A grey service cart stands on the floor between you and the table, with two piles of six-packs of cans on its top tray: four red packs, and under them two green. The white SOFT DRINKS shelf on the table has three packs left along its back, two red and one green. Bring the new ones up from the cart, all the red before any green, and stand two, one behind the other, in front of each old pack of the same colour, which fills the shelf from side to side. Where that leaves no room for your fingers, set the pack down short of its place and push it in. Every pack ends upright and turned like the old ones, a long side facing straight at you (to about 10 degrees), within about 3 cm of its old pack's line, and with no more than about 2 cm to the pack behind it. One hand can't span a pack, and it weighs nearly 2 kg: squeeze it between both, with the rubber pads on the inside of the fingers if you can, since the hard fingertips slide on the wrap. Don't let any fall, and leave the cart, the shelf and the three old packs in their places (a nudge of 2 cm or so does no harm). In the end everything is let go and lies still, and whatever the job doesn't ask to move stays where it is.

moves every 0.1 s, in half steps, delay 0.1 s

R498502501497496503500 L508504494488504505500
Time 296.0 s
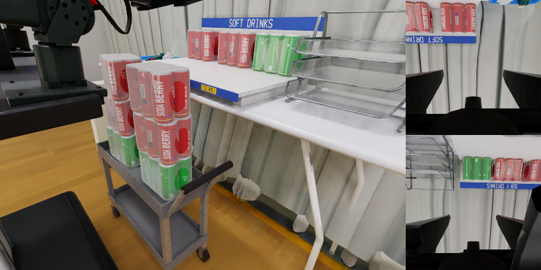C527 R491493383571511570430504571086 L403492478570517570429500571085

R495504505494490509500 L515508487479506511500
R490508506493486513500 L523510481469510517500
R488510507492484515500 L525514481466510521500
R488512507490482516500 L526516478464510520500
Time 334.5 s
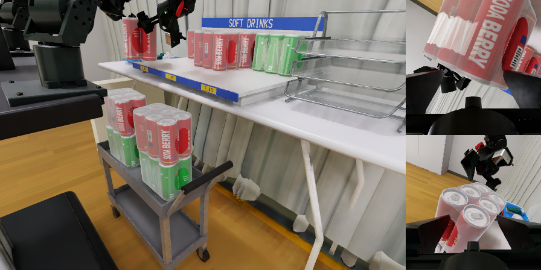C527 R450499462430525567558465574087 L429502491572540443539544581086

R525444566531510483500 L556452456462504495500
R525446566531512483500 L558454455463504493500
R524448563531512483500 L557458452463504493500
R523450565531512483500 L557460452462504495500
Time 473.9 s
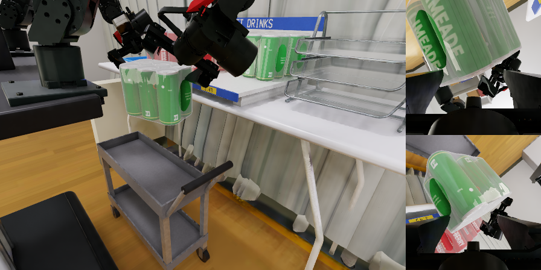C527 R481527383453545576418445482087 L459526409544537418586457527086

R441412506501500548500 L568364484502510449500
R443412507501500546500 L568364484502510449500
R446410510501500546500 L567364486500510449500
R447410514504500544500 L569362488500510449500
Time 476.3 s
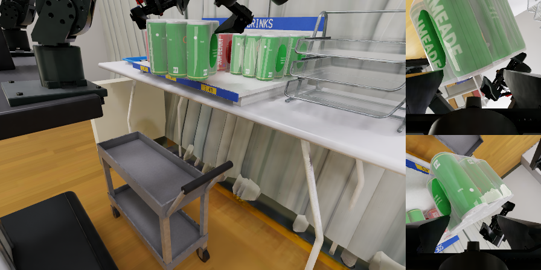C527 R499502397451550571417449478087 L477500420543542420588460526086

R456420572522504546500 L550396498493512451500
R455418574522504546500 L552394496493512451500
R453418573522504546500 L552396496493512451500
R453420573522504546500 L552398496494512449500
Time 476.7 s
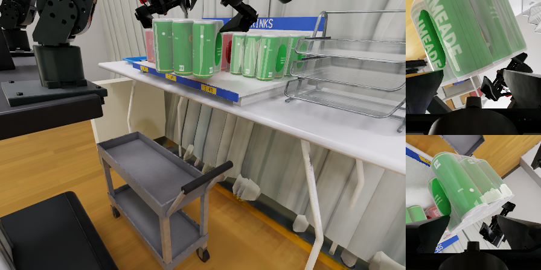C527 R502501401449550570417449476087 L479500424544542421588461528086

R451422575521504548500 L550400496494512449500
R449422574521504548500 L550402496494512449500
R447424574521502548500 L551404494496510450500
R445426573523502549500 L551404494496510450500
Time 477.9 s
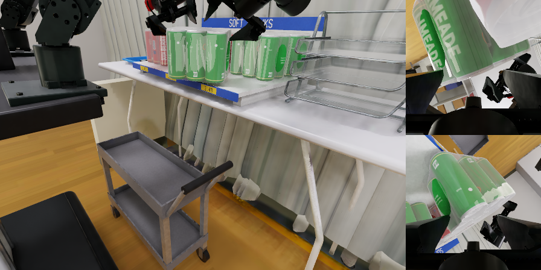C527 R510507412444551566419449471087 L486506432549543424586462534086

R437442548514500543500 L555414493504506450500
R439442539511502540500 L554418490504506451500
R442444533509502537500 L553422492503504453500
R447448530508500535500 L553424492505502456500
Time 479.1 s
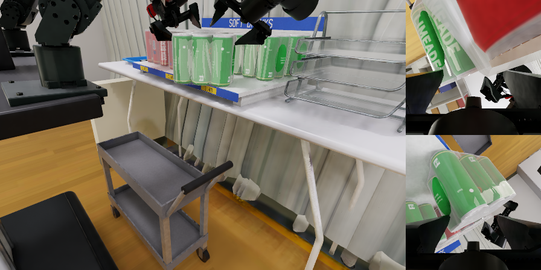C527 R514510412444552565418450470087 L489509431553542427583460538086

R468482505497500522500 L541466502510496476500
R470486503497500520500 L540470504512496476500
R470486505497500520500 L538468503512496476500
R470484505497500520500 L538468503512496476500
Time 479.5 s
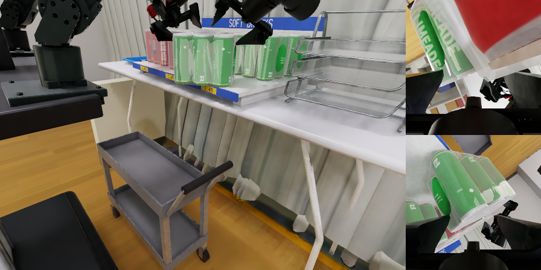C527 R515510411445552565419450471087 L489509431554541427583460539086

R468484507497500520500 L538468505512496476500
R468486507497498520500 L536470505512496478500
R468486507497498520500 L536468505512496478500
R468486507497498520500 L536468505512496478500
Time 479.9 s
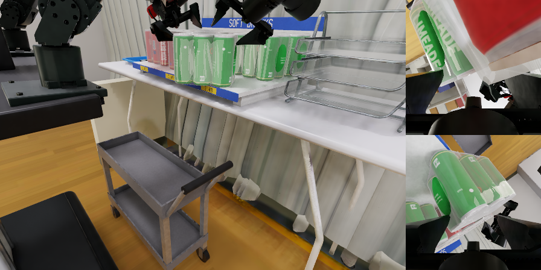C527 R515510411445552565418450471087 L490509431555541427583460539086

R468486507497498520500 L536470505512496478500
R468486507497500520500 L536468505512496476500
R468486507497500520500 L536468505514496477500
R467486508497498520500 L536468505513496479500
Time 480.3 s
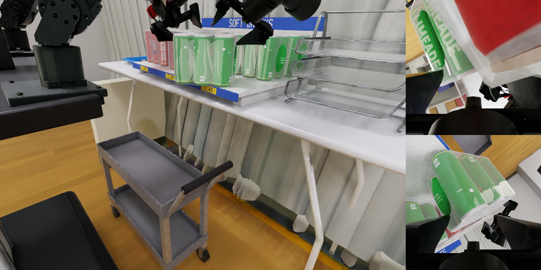C527 R515510411445552565419450471087 L490509431555540427583460540086

R467486508495498519500 L536468505513496479500
R465486508495498519500 L536470505513496479500
R468488503497502520500 L539464501523500473500
R469488499497504520500 L543460500532502469500
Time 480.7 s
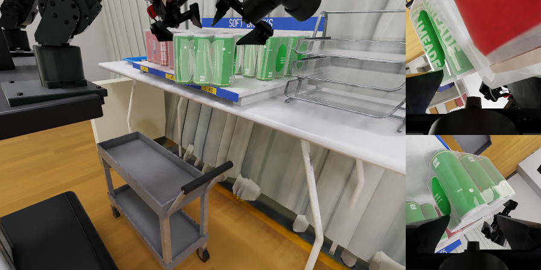C527 R515510411444552565419450471087 L490509431555540427583460540086

R472490495498508518500 L547454495544504461500
R475490492498510518500 L550450489550504457500
R477490492498512518500 L553448486553506453500
R477492494500512518500 L555446487551508451500
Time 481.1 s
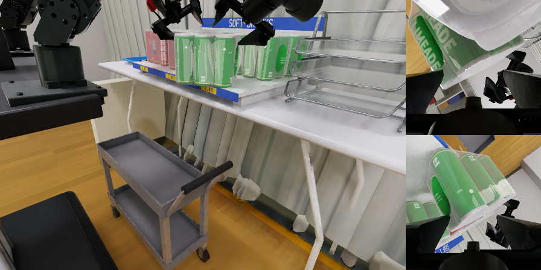C527 R516510409449550570417451474087 L491507429555549432581447527086

R476490496500512518500 L555444487550508448500
R476490498501512521500 L557442487550508446500
R475488500503516521500 L557440485547514443500
R475484502505518522500 L558440483541520442500
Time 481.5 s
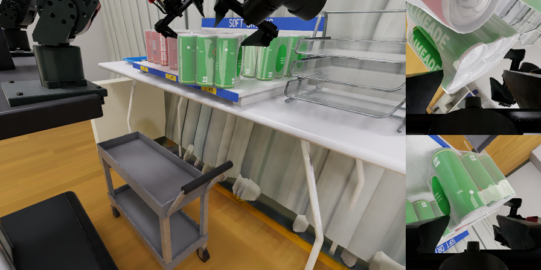C527 R517510406456549575414453480087 L493505427558557442574433507086

R476482505507520522500 L556438481537524441500
R476480506509520523500 L555438476536528439500
R475476508511520521500 L553438470534530438500
R475474510513520522500 L550438465532532438500
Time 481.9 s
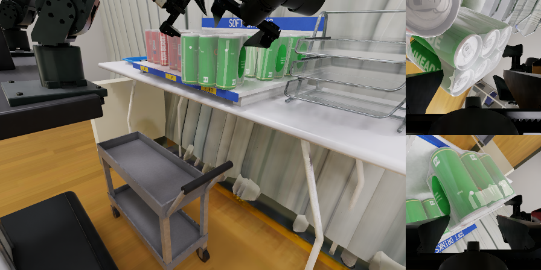C527 R517510403466547581412453490087 L495504426559558445562423485086

R476474513515516522500 L545444466526528443500
R478474513516514520500 L541448469521526447500
R487482509511508515500 L535464484517516463500
R495490505504504509500 L526478494512506476500
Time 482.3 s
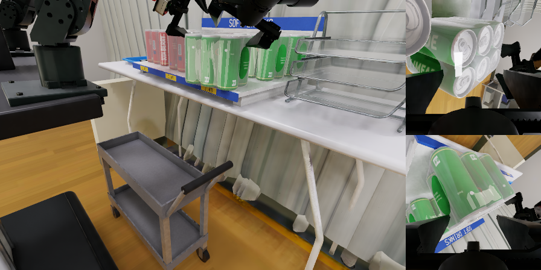C527 R518510401476546585411453500087 L497504425562557446547418468086

R498494501502502507500 L514496501509500490500
R504498499499502504500 L504512509509498498500
R509498496 L499512514508496500500
R512500493500500502500 L491512518508496500500
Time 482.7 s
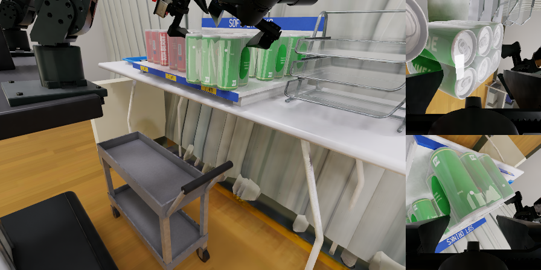C527 R518510401477546585412452502087 L497505426563557447545418465086

R509490488488504497500 L492498515506498499500
R505478489475506494500 L497484512
R498468491465508490500 L496478507504500499500
R490470489462512489500 L495480505
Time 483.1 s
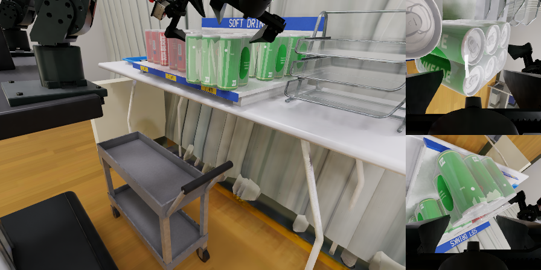C527 R519507399480556580410456508086 L495506427562559448547419464086

R483478486462516489500 L495480505
R481480485464520487500 L496478507
R473488483467522484500 L494480507502500499500
R471492483470524478500 L495482505
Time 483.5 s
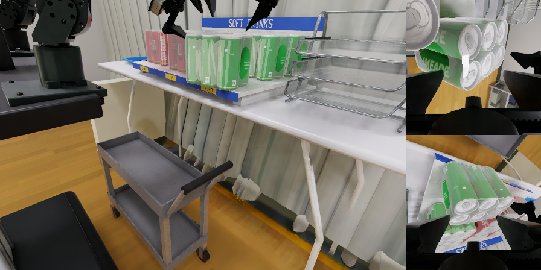C527 R514502396493575565408469525086 L493503427561560448547420464086

R469506482475526475500 L493482504
R471514483480528472500 L495478505
R479532487491532469500 L495476505
R485544492500534467500 L493476502
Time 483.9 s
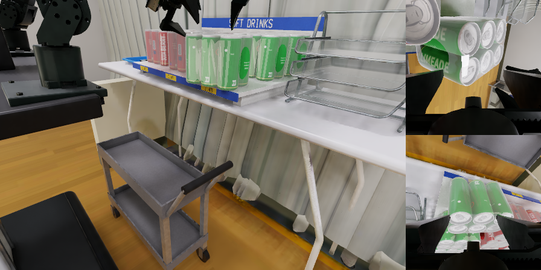C527 R505504391514585551410490541086 L492501428561560448548420464086

R495552505509528473500 L496474501
R503552515518520478500 L498476501
R505552520521516480500 L499476504
R510524519516512485500 L501478504503502495500
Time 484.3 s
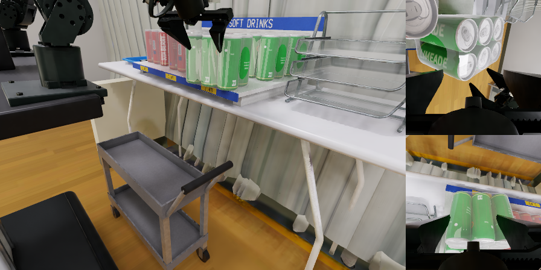C527 R500518390532581550415500553086 L490498428560561448549421464086

R500516525519514480500 L499474504503502495500
R483528529525518475500 L495470503503500495500
R485522521521518480500 L497472503503500495500
R493498527526524478500 L495474503503500495500
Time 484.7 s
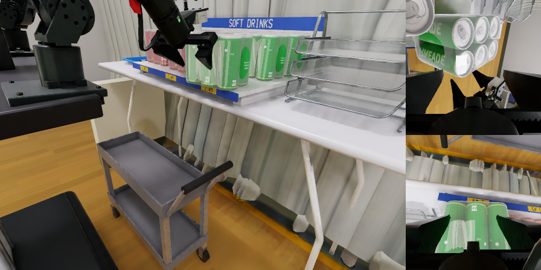C527 R494528392542573554419503559086 L489495428561560448548420463086

R490494531531528473500 L491478504
R489492528535528476500 L491476504501500494500
R499478529539530476500 L491478502501498494500
R519472533529520482500 L498484501501498494500
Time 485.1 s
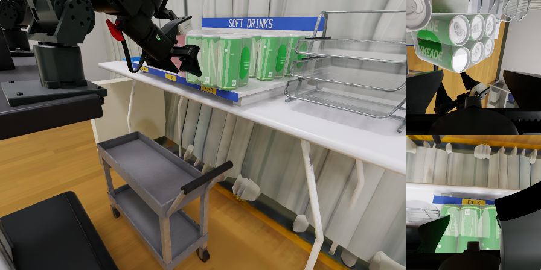C527 R489532395558560556428505569086 L487492428562560449547420463086

R533472533519512490500 L503486503
R538480532512506495500 L505490503
R532490528507504498500 L503490503
R528492527 L503490503
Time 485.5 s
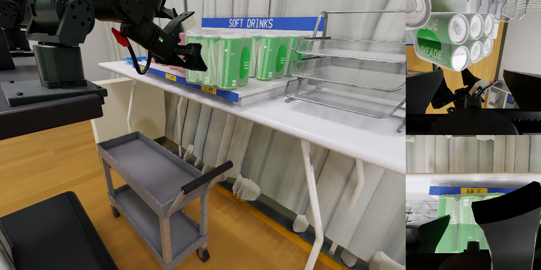C527 R493530400565551556433503574086 L486492428562559449546419463086

R528490527 L504490501
R532482530507500496500 L503492503
R539466536514502491500 L503496503
R551462543514504491500 L503498503
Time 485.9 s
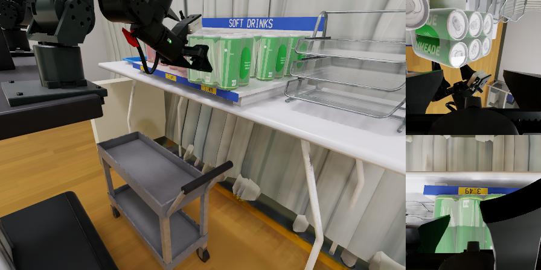C527 R497531405563553557431503573086 L487491428563558449546419463086

R559462547514506491500
R559464543515508489500
R553468537513508489500
R544470531511506490500
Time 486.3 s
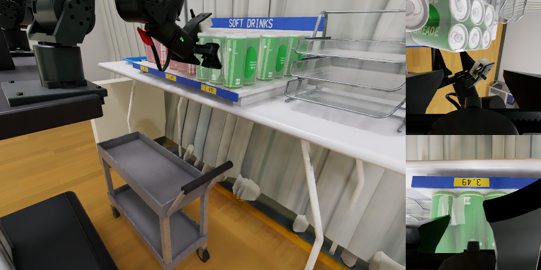C527 R504530411563551558432501573086 L487491429563558449545419463086

R538470528510504492500
R535472525510504492500
R530472522510504492500
R528474521510504492500
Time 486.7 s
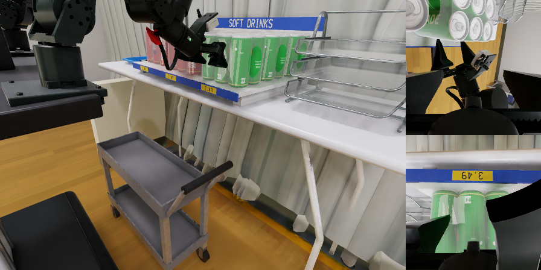C527 R508529414564551558432501574086 L487490429564558449545419463086

R527474523510504492500
R529474524510504492500
R528474521510504492500
R524474518510502494500
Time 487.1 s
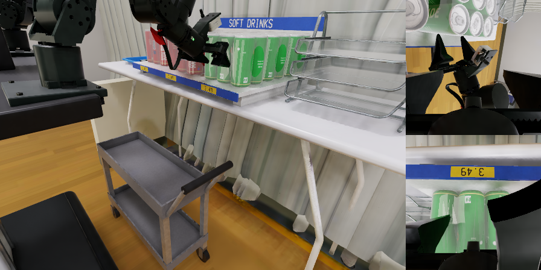C527 R510529416564550558433501574086 L487490429564558449545419463086

R519474515510502494500
R518476512510502494500
R516476512510504492500
R516476512510504492500
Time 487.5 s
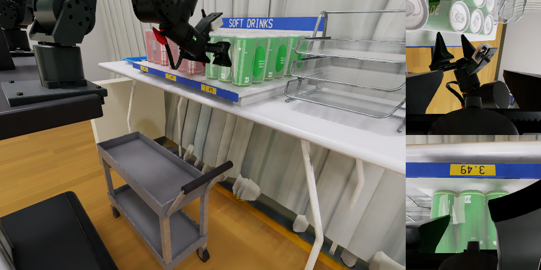C527 R511529416564550558433501574086 L487490429564558449545419463086

R516474512510504492500
R516474512510504492500
R516476512510504494500
R514476512508504494500
R506472501508502494500
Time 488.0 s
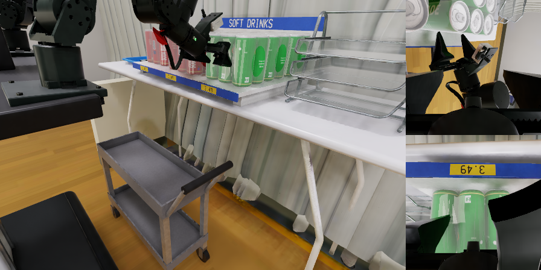C527 R511529416564550558433501574086 L487490429564558449545419463086

R497468489508502494500
R482466473507502496500
R470482462
R471496466
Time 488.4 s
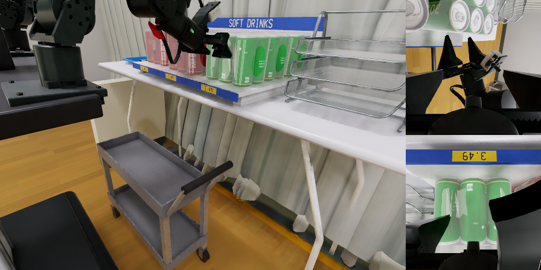C527 R510522414567544560433500575086 L487490429564558449545419463086

R474502471
R476504473
R477504476
R480506481
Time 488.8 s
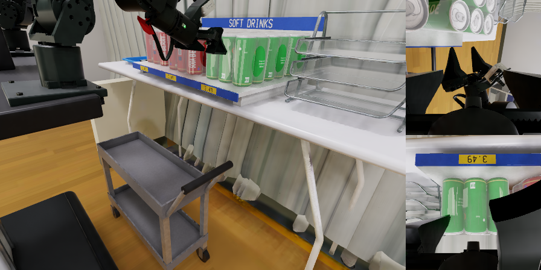C527 R506520409567543560433500575086 L487490429564558449545419463086

R483508484
R483508484
R483506484
R483506484
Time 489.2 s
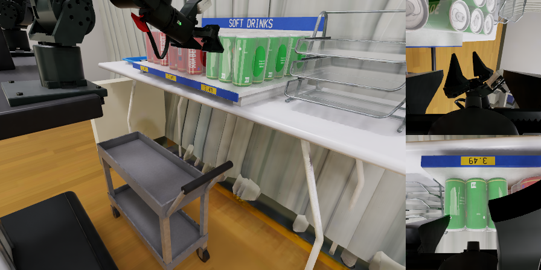C527 R504519406567543560433500575086 L487490429564558449545419463086

R487508487
R490512491
R491512494
R493512494
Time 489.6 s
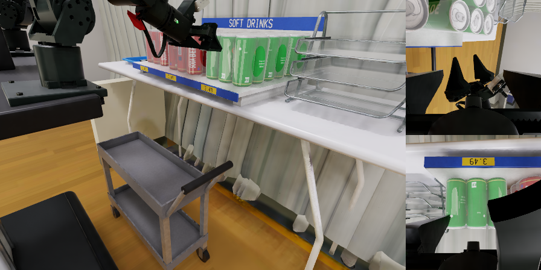C527 R503518405567543560433500575086 L487490429564558449545419463086

R493512494
R493512494
R495512497
R497508497
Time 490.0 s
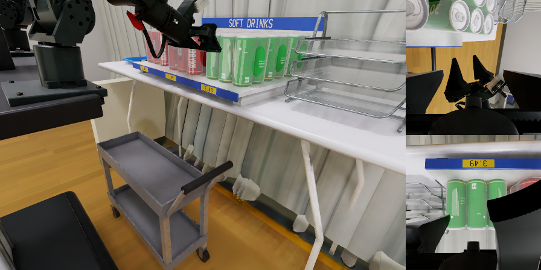C527 R502519405567544560433500575086 L487490429564558449545419463086

R498506500
R498504500
hold
hold
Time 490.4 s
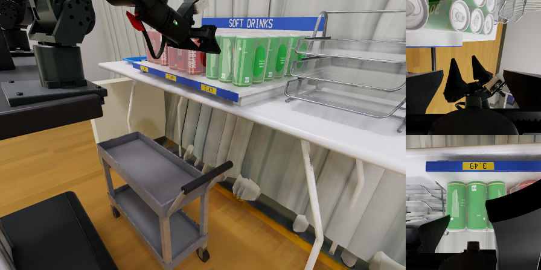C527 R502519404567546559433500575086 L487490429564558449545419463086

hold
hold
hold
hold
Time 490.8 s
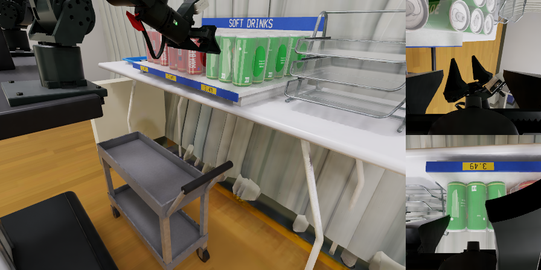C527 R502519404566546559433500575086 L487490429564558449545419463086

hold
hold
hold
hold
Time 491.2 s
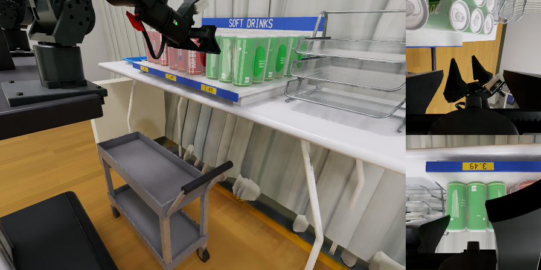C527 R502519404566546559433500575086 L487490429564558449545419463086

hold
hold
hold
hold
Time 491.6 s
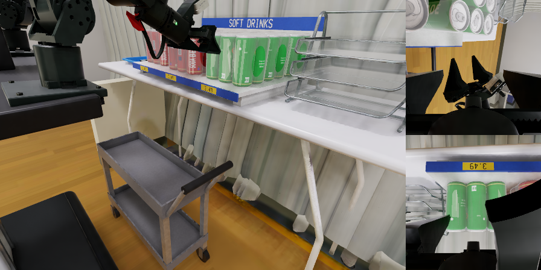C527 R502519404566546559433500575086 L487490429564558449545419463086

done
